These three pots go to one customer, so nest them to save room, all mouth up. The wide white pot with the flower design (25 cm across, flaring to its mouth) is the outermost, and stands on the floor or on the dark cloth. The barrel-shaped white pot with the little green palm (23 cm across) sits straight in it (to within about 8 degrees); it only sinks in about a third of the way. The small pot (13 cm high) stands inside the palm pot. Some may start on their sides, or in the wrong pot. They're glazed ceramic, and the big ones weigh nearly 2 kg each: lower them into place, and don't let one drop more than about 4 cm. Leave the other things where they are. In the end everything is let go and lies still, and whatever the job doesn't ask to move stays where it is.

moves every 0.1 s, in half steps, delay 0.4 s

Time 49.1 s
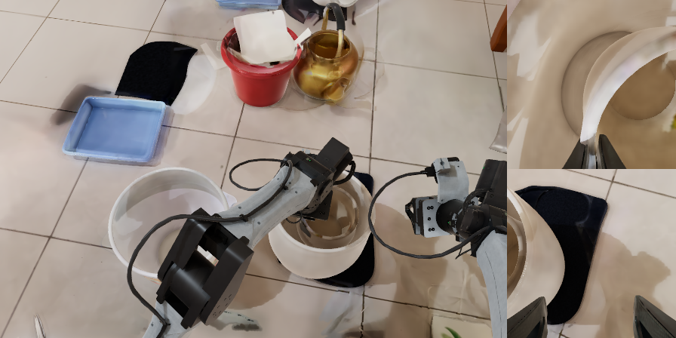C559 R584674332492583555599502511057 L531704349505597525597501478008

L489532489490502503493
L495520492492502501493
L493520493492500503493
L495520492494500502493
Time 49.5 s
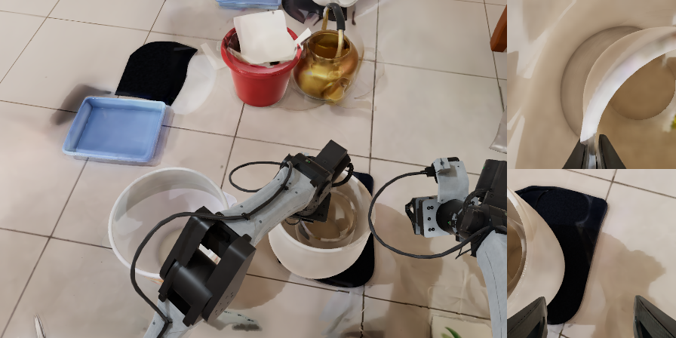C559 R584674332492583555599502511057 L530708348504598521597502477008

L496518494494500502493
L494518495
L496518494
L496518494
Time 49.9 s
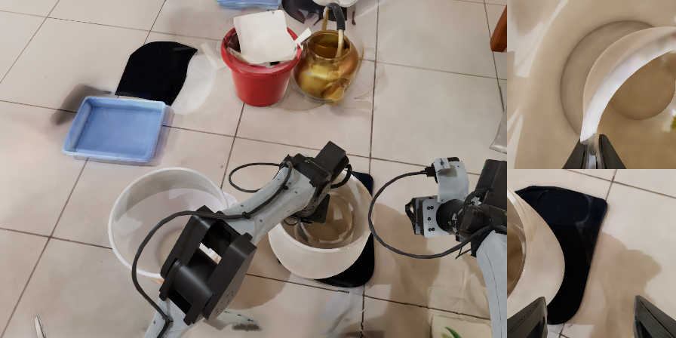C559 R584674332492583555599502511057 L530708348504598521597501476008

L496516494
L496516496
L496516496
L496516496
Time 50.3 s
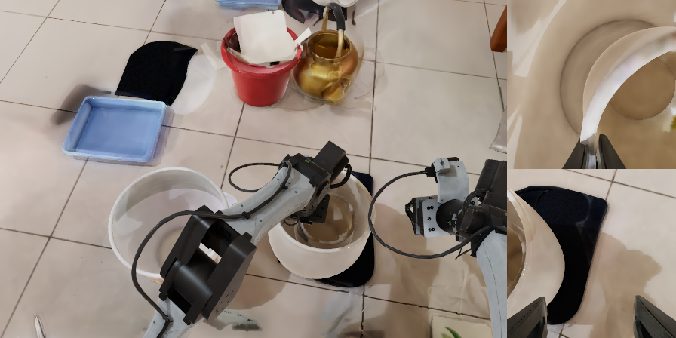C559 R584674332492583555599502511057 L530708348504598520597501475008

L496516496
L496516496
L496516496
L496516496
L496516496
R494502502 L496516496496498502521
R488506503 L496516496496498502521
R482512503 L498516494498498502515
R476518502500500500500 L498502496
R474528496 L498470496
R475534492494504502500 L498440496
R479534490494504502500 L500426500
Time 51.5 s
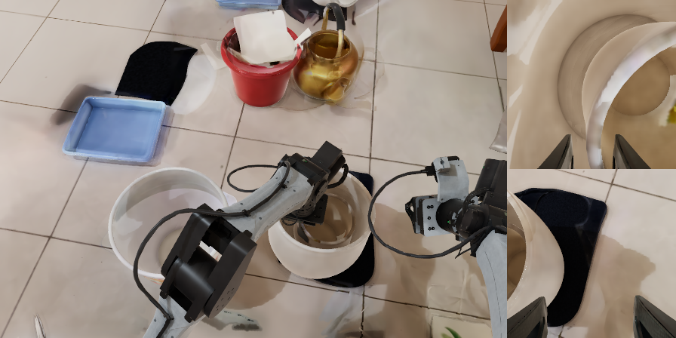C559 R583673334492582557599501512057 L530710348505598517597499476027

R481532491494504502500 L501402508508500503500
R481532490494504500500 L497388512510498503500
R479532492494504500500 L504374522516498499500
R485528489494504500500 L508400525518500497500
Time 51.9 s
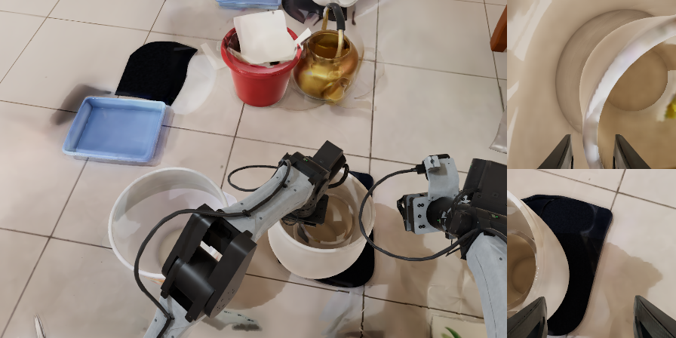C559 R580675335492580559599501512057 L530707345504599513597499476027

R483530491494504500500 L501404516522494498500
R477532492494504500500 L492402505522488502500
R479534490494502500500 L490402503522488502500
R479536490494504500500 L488412501534478497500
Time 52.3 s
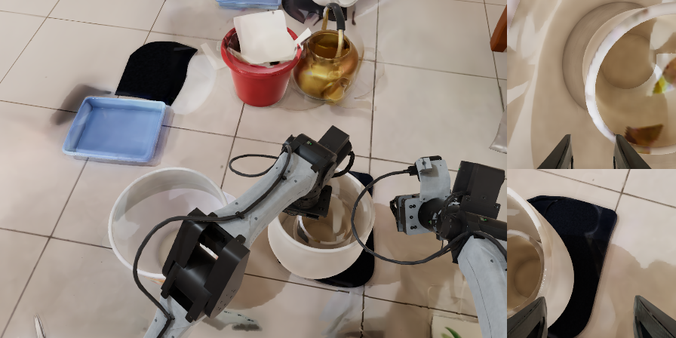C559 R577677335492580560599501512057 L530694346504599513597499476027

R477536492494504500500 L485426487544470496500
R471538492494504500500 L473436470546462498500
R473538492494504500500 L471442462548458500500
R477538490492506501500 L467450469546456502500
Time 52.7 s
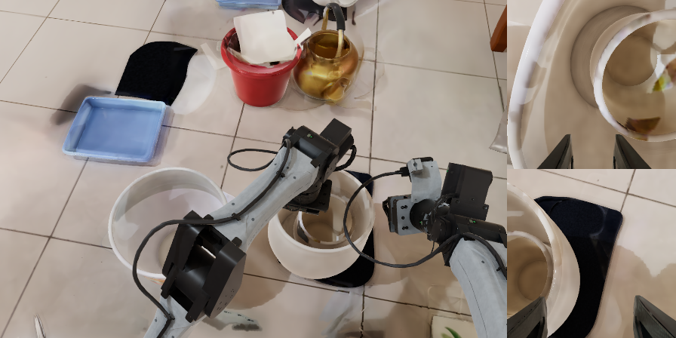C559 R574678336492579560599501513057 L528692345501599514598502482027

R483538489492506501500 L466452477542458503500
R487536489492506499500 L471448486540464501500
R493534489492504499500 L473448492532474499500
R495534488492504499500 L471452492528478502500
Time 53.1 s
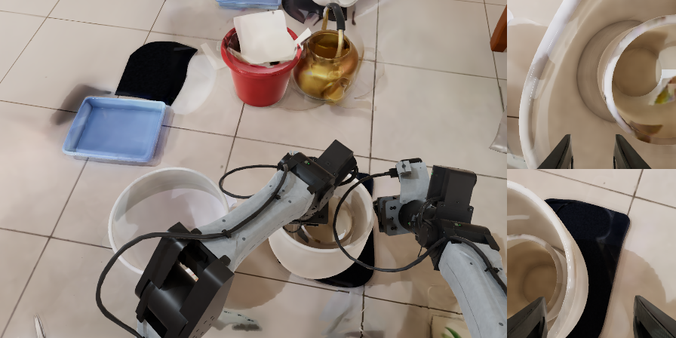C559 R570680337491579561599501513057 L524692339496595530600505499027

R495534488492504499500 L469460490524480504500
R491536487490504501500 L467462489525480506500
R491536487490502501500 L465466485525480506500
R493536487490502499500 L467470485523480506500
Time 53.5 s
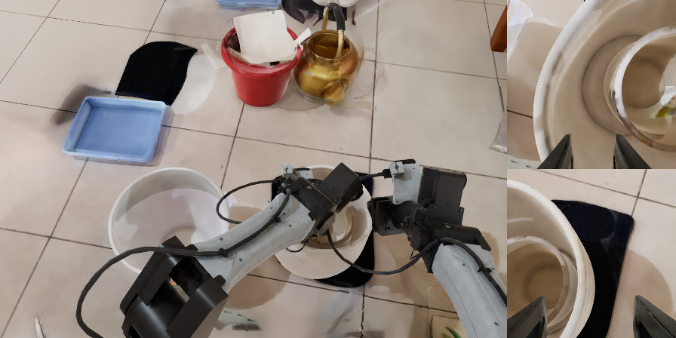C559 R568681338491578562599501513057 L524691337494591540599502512027

R493536487490502499500 L475470486520482504500
R495536486490502499500 L487462493520488500500
R497536486490504499500 L494454500520492500500
R499534486490504499500 L496452502520496498500
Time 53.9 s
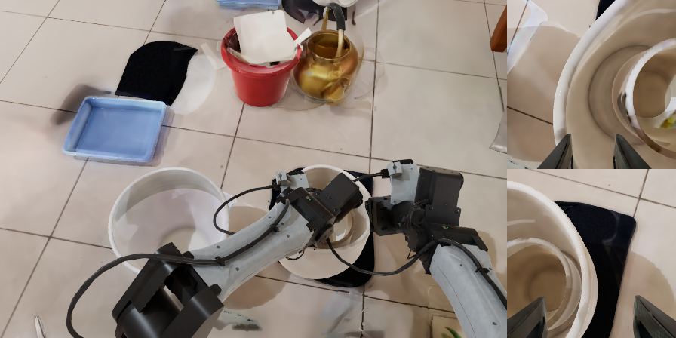C559 R567682338491578562599501513057 L519692335487589544598504521027

R499534486490504499500 L498450504518498499500
R499534486490502499500 L498452504518498499500
R499528490492502499500 L498450504518500499500
R500520494494502500500 L498454504516500499500
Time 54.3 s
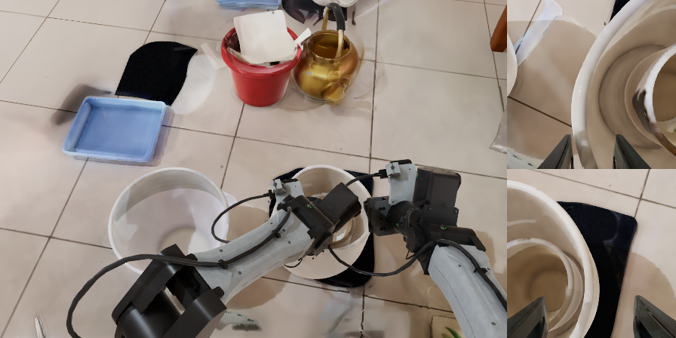C559 R566682338491578562599501513057 L518693334484588545596505526027

R500508498 L500464506512500497500
L500482504506498500500
L500496502
hold
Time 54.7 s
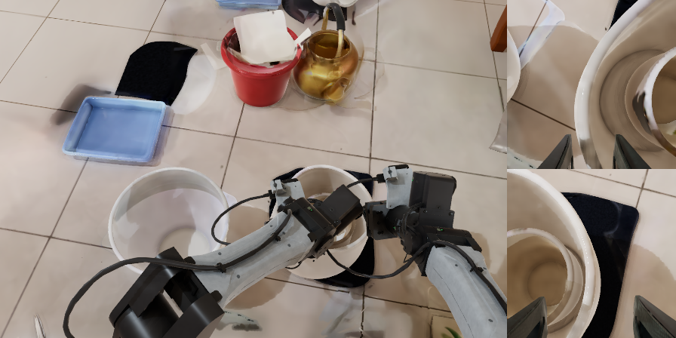C559 R566685336492580559599501511057 L518689334484586549596504526027

hold
hold
R497520516 L499522514500502498526
R494536531 L496540524500502498526
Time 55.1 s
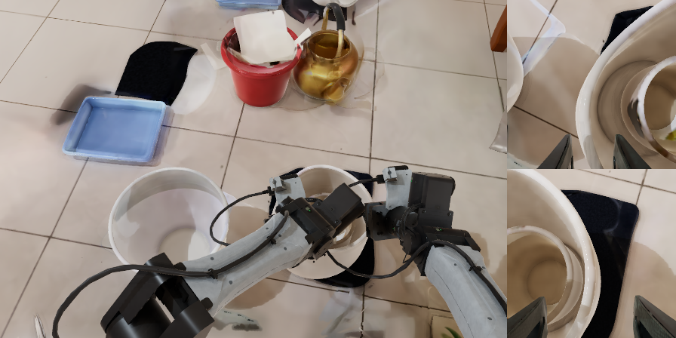C559 R566686336492580559599502511057 L517687335483584552596502527027

R492546531 L488554527496502502512
R495532516 L481554516491502509500
R497522514 L479560516491502509500
R497516518 L485560513491502507500
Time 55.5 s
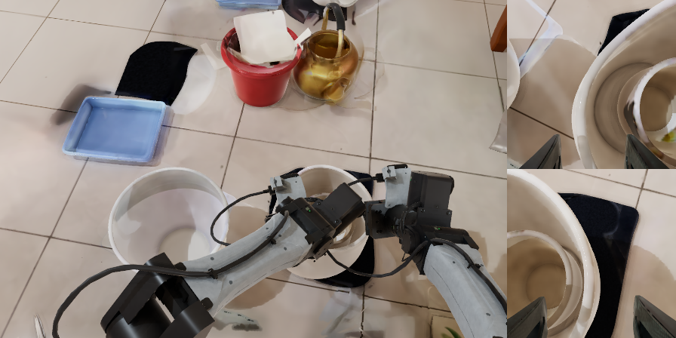C559 R566688339492579560599501511057 L520687337487583555596498527053

R497520518 L483562513491502507500
R497518516 L483560511489504509500
R499510516 L483558509489504509500
R499506516 L485554507489504507500
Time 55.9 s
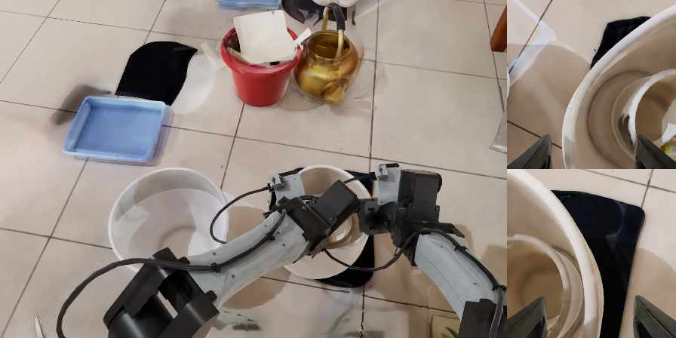C559 R565693342492580559599502511057 L519690340487582555596497527053

R499506518 L485554507491504507500
R500504520 L485554507491502507500
R500500520 L484552505489502507500
R501494518 L484548501489502507500
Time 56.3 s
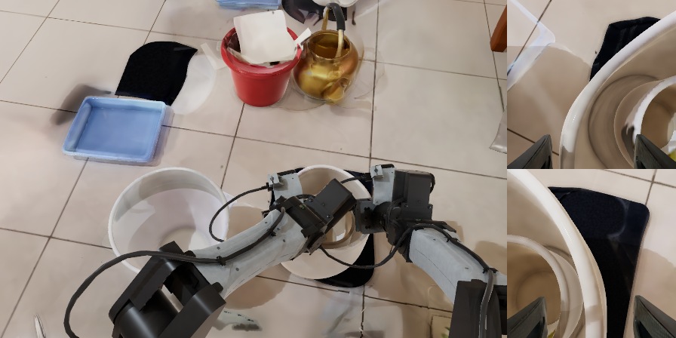C559 R564698344492581558599502511057 L518693342486582555596498527053

R501488516 L486540501490502505500
R501484516 L488538499490504505500
R501484516 L488538499490504505500
R501484516 L486538497491502507500
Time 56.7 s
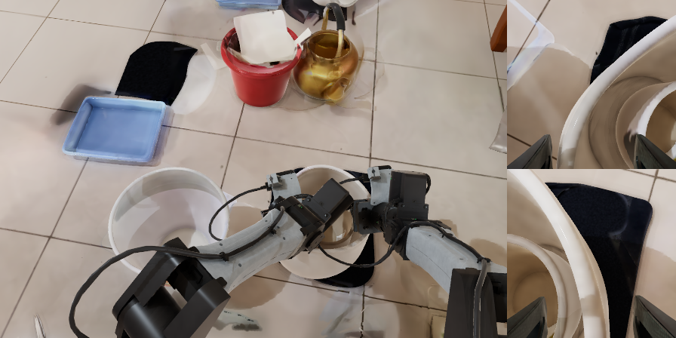C559 R564700344492582557599502511057 L517696343485583555596499527053

R501484516 L488532497492502505500
R501484516 L494520497494502502500
R501488512 L500508500
R500494506
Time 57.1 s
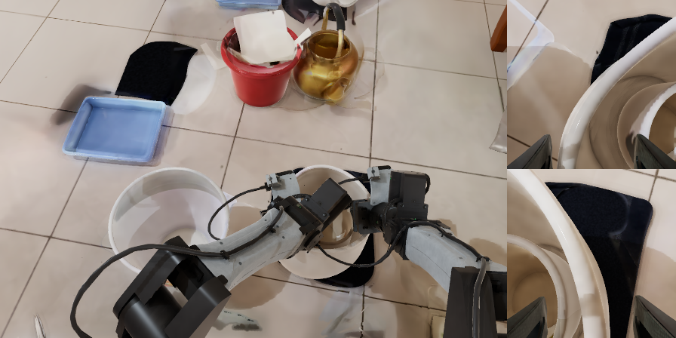C559 R564700345492582557599502511057 L517698343485583553596500527053

hold
L500496502
L500496502
L500496502
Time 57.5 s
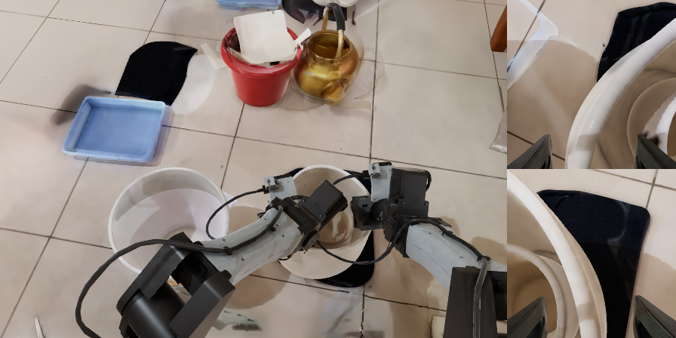C559 R564698346492581559599502511057 L516701342484585551597502526053

L502496502
L502496502
L502496502
L502496502
R500500500500500500460 L502496502502500500460
R500500500500500500460 L502496502502500500460
R500500500500498500463 L502496502502500500468
R506500500500494496476 L498498498498504504479
R504502498502488496479 L500498498498508506480
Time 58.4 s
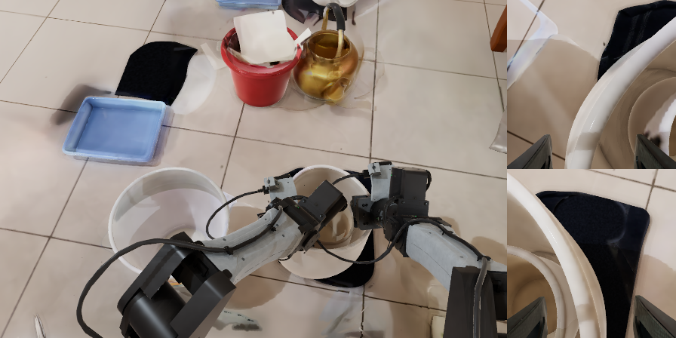C559 R563698347492580559599502510031 L516701343485585551596501527027

R502500498502484496480 L500498498498512506481
R502502496502482496481 L502498498497512508481
R500502496502480496481 L502500498497514508490
R500502496502480494490 L502498498497514508490
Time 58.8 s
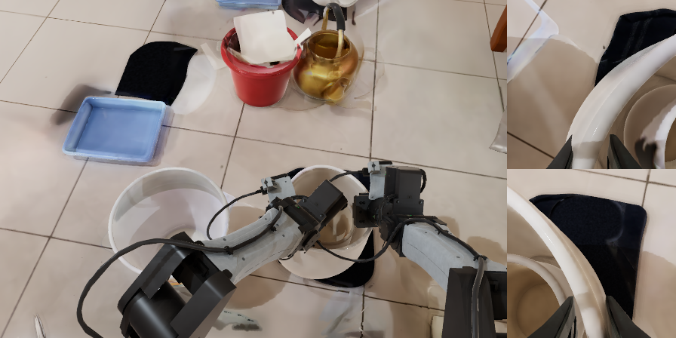C559 R563698347496581559600503503020 L516700343484584552595498532020

R500502496502480496490 L502498498497514508490
R500502496502480496490 L502498498497514508490
R500502496502480496490 L502498498497514508490
R499478514512480495490 L505482510504512506490
R500456530522480494490 L510464519510512503490
R500436544532478493490 L512448527516510501490
R499416556540478493490 L517432535522510498490
R499396564548476492490 L518416543528508498490
R496378569551474490484 L520402549532510497490
R495388559545474490485 L517406541528512500490
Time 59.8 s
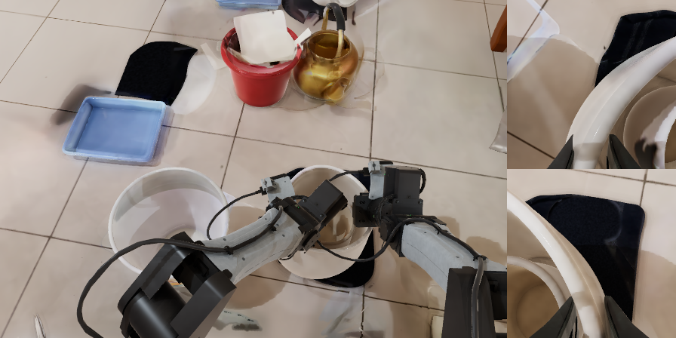C559 R563698347496581559600503502018 L516700343484584552594498533019

R494400547538476493485 L517410533524514502490
R493412537530478496485 L516418525518516503490
R495420533528478496490 L516422521516516503490
R494424531526478496490 L516426519514516505490
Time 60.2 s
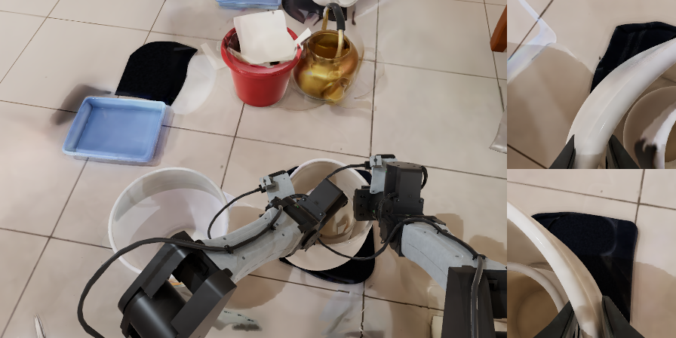C559 R564694352498574567600501502016 L516699347485581556593493536018

R494428529524478496490 L515430517514516505490
R494432527524478496490 L515432517512516505490
R494434527522478496490 L513434517512516505490
R492424523522478496490 L511422515512516505490
R492414521520478496490 L511412513512516505490
R491392519520478496490 L509392511512516505490
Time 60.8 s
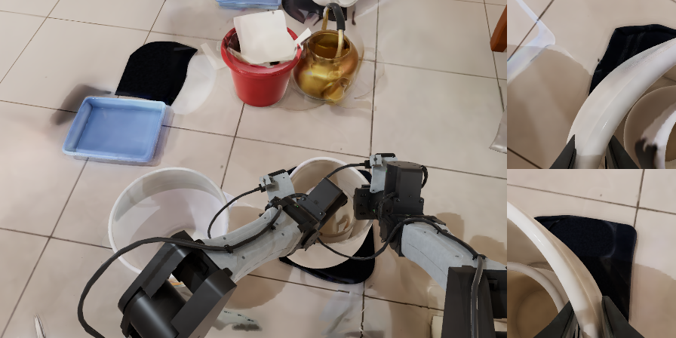C559 R564695352498575566600501502016 L516699346485582556593493536018

R490364523526478496490 L507372513514516505490
R491358535534478495490 L510370521520516502490
R492350551544476496490 L515372531526514498485
R491350557548476496490 L513374537530514498485
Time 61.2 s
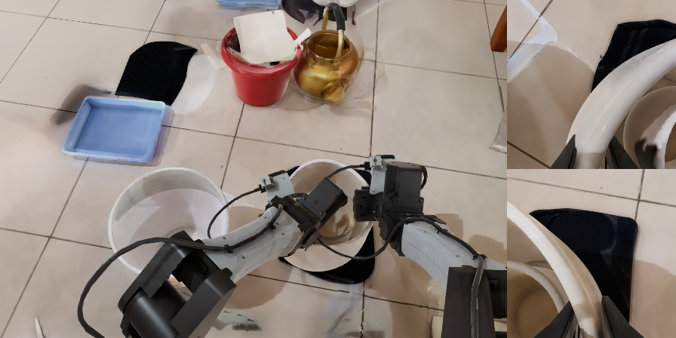C559 R564696349498579561600501502015 L515699344484584552594496535017

R490354555548476496490 L513376535530514498485
R490358553546478498490 L513378533528514498490
R490360553546478498490 L513380533528514498490
R490360553546478498490 L513380533528514498490
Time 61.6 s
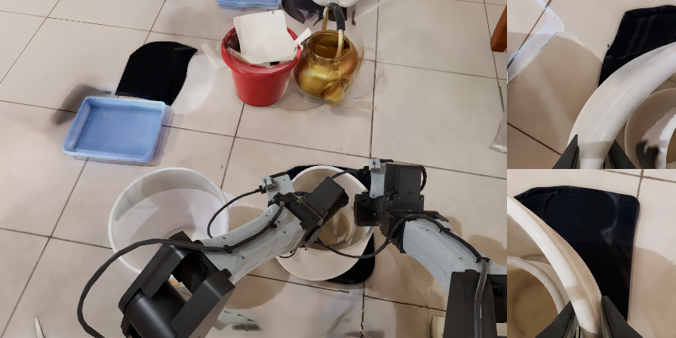C559 R564696346498583556600501502015 L515699343482585550594499534015

R490360553544478498490 L513380533528514498490
R490360553544478498490 L513380533528514498490
R490360553546478498490 L513380533528514498490
R490360553546478498490 L513380533528514498490
R490362553546478498490 L513380533528514498490
R490362553546478498490 L513380533528514498490
R500500500500500500490 L500500500500500500490
hold
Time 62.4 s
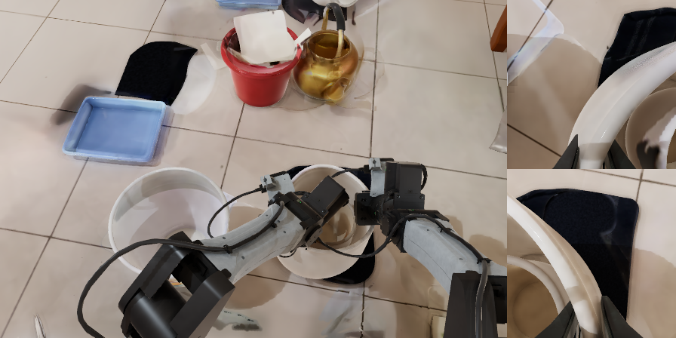C559 R564696346498583556600500502015 L515699343482585550594500534015

R500494504 L500494502
R500482506506500503490 L500482504
R500482506506500503490 L500482504
R504460522516498503490 L503460518514498495490
R505438540526498500490 L507438534523496492490
R504416552534498499490 L508416546531494491490
R505394566544498498490 L509392557541490489490
R506374574550498498490 L507372566547488486490
R506362574554498498490 L509354565551486482490
R507372562546498498490 L508362553543488482490
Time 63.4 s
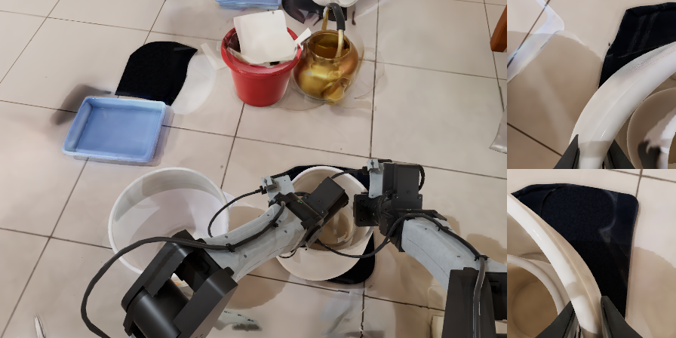C559 R564697347499583556600499502015 L515700343482585549594500534015

R506380554540500499490 L508368548539490483490
R506388548536500499490 L509372541535490481490
R508388546536500499490 L509372541535490481490
R508388546536500499490 L509372541535490481490
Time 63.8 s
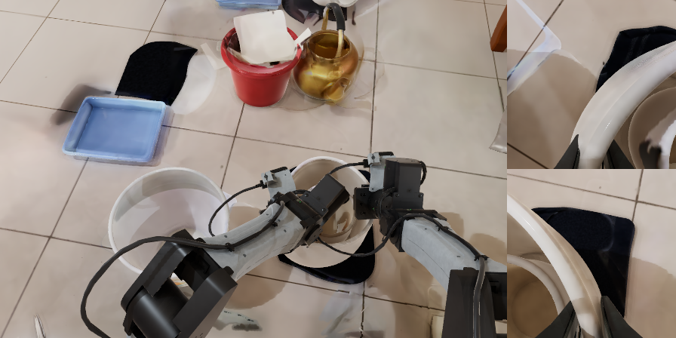C559 R564693352499577564600498504015 L515697348481580557594498535014

R508388546536500499490 L509372541535490481490
R506392544534500499490 L509374539535490481490
R507394532528502502490 L506378530529492484490
R505412518520502502490 L505392516519496484490
R504430502508504503490 L506412500509498485490
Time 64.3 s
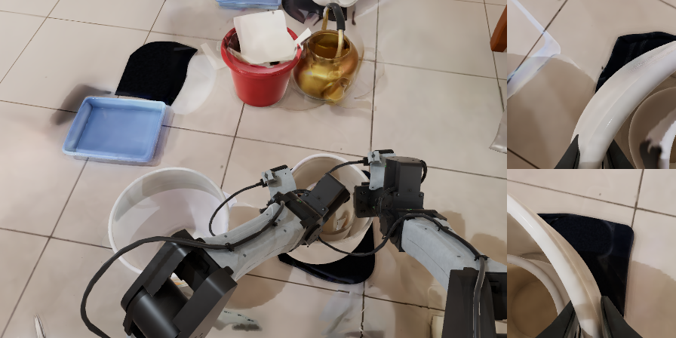C559 R564692353499575566600497504015 L515696349481579558593497535014

R503452490498506506490 L505432488501500486490
R503450486497506506490 L504432480495500486490
R501436488499504508490 L502422480497500488490
R499408492505504508490 L501400482501498488490
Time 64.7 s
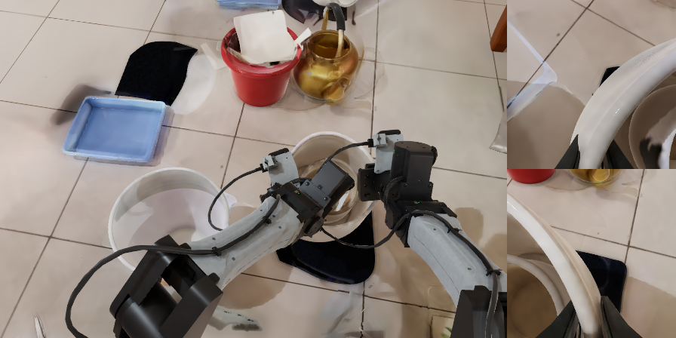C559 R564677358498566575600495506014 L515682353480572567593492536014

R498384496509502507490 L499382484505498488490
R494366497511502507490 L495370484505498488490
R492360495511502509490 L493368483505498488490
R481364493511502509490 L482372479503498490490
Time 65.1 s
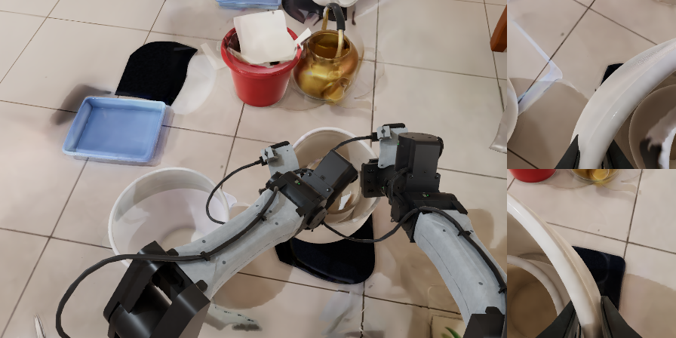C559 R563670355499570571600496505014 L515675350481576562593495535014

R475368492511502511490 L476378476501500490490
R459376489509502513490 L460388475501500490490
R447382490509502515490 L450394476499500492490
R429396490507504517490 L430406478499500492490
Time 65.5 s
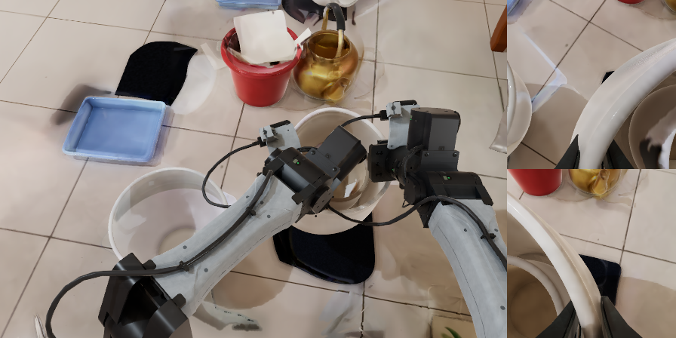C559 R562651353499570572600496506014 L513656349481575563593494536014

R413412493506504520490 L416420481500500494490
R405438498504502520490 L410446483498498494490
R404462502500502520490 L409468485494498495490
R420482503496502520490 L425488488491498493490
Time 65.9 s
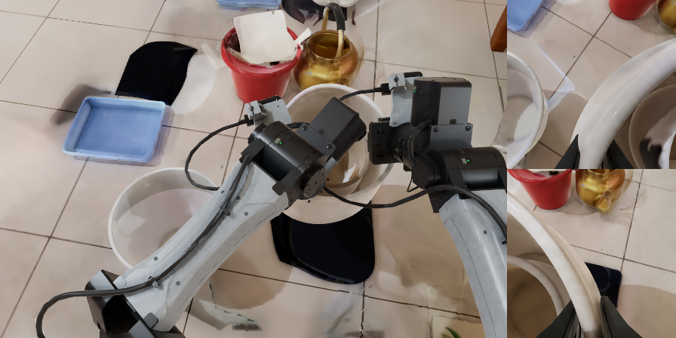C559 R553631350499567574600495506014 L505636345481574565593493536014

R420496499493502517490 L427506486489498491490
R417504497491502517490 L426516484489498489490
R423506496493504515490 L431518486491498489490
R419506497493504517490 L427516488493498491490
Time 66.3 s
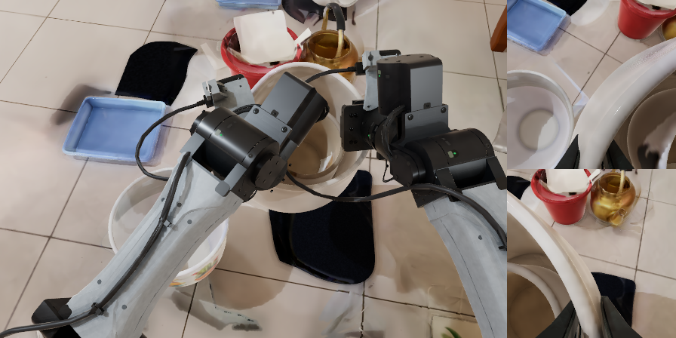C559 R540622349496565576600498507014 L492626344478571567593494536014

R419506495493504515490 L427518490495500488490
R427508494493506515490 L435522491495500488490
R425512494493506513490 L433522491495500488490
R423514492491506513490 L429524494495500490490
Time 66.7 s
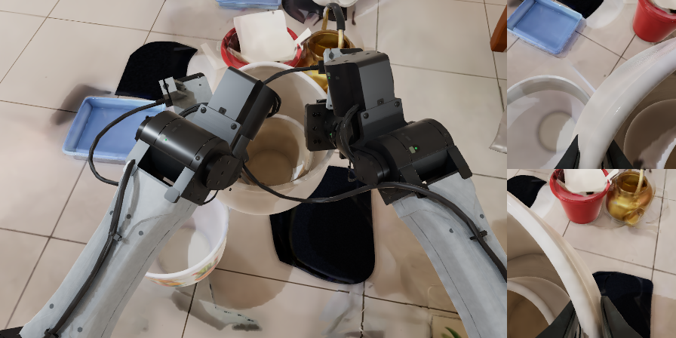C559 R527622348494566575600500508015 L478625342477572565592496538014

R431514494491508511490 L438524497495502488490
R431524492489508509490 L437530495493502491490
R433530489486508505490 L439536495491504489490
R439536489484508503490 L446540496491504489490
